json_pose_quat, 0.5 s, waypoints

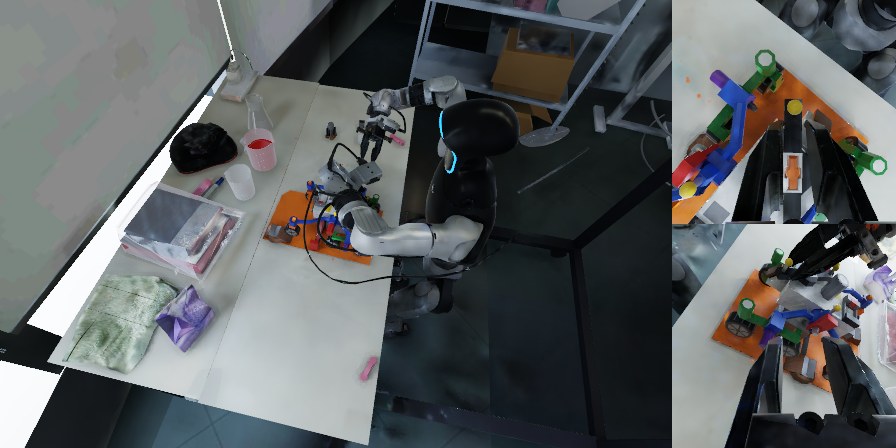R 225 -153 172, 12 89 -44, 85 14 50, 25. L 222 -28 138, -41 -27 -87, -56 83 1, 11. Camera 200 532 902, 9 -53 -85, -99 -16 0
{"right": {"position": [0.225, -0.153, 0.172], "rotation": [0.215, -0.446, -0.723, -0.482], "gripper": 0.025}, "left": {"position": [0.222, -0.028, 0.138], "rotation": [0.246, 0.283, -0.924, 0.070], "gripper": 0.011}}

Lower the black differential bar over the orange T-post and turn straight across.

{"right": {"rotation": [0.216, -0.446, -0.723, -0.482], "gripper": 0.026}, "left": {"position": [0.222, -0.027, 0.133], "rotation": [0.245, 0.286, -0.924, 0.070], "gripper": 0.000}}
